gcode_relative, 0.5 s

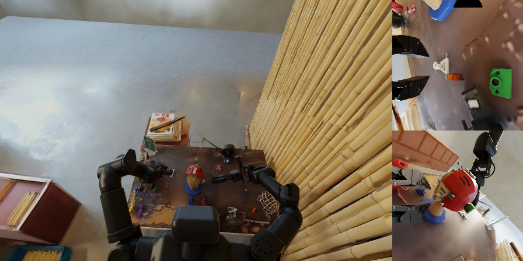R 466 -115 120, -13 93 -33, 70 -15 -70, 30. L 553 196 76, 53 -33 -78, 52 85 -2, 42. Camera -99 -3 1261, 66 1 -75, 5 -100 2

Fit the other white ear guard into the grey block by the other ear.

T1 G91 G1 X0.0 Y0.0 Z0.0 A0.0 B0.0 C0.0 S30.1
T2 G91 G1 X2.1 Y-3.8 Z-10.9 A0.5 B-0.8 C-0.9 S42.5
